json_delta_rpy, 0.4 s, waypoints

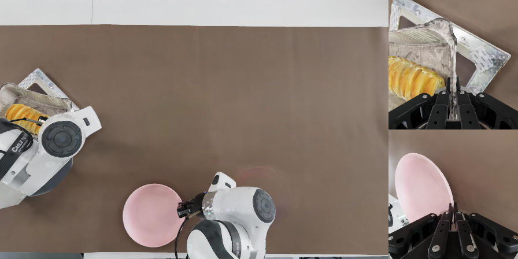R 297 38 44, -15 56 -82, 26 -77 -58, 5. L 547 408 109, 17 47 -87, -28 -82 -50, 7. Camera 451 -3 874, 11 1 -99, 0 -100 0

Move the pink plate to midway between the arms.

{"right": {"position": {"x": 65.2, "y": -95.3, "z": 13.1}, "rotation": {"roll": -0.8, "pitch": 1.4, "yaw": -12.2}, "grip": 0.00}, "left": {"position": {"x": 5.8, "y": -132.6, "z": 10.7}, "rotation": {"roll": -0.5, "pitch": 0.9, "yaw": 6.0}, "grip": 0.07}}
